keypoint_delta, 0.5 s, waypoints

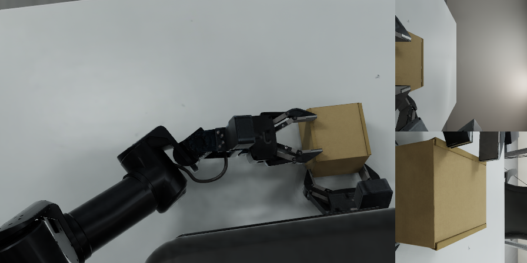R 270 846 89, -9 56 82, 99 0 11, 99. L 209 764 140, 99 4 11, 11 1 -99, 56. Camera 860, 0 98 19, 100 0 0

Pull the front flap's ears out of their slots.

R500463505512559444498559443 L498502498500505507499505498
